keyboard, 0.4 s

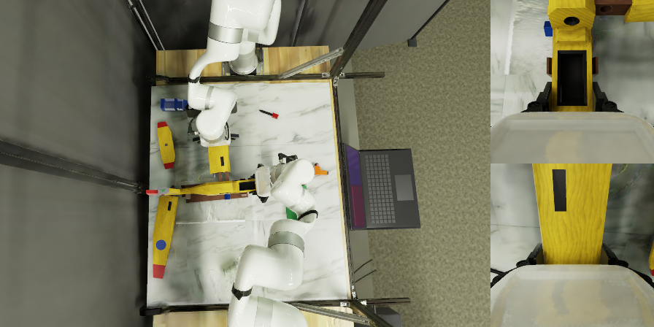R -101 1162 286, 0 100 5, -100 1 -10, 76. L 32 1187 124, -50 87 -6, -9 1 100, 44. Camera 1284, 0 98 17, 100 0 0

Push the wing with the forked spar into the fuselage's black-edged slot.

R> d1 s11 x41 L> x44
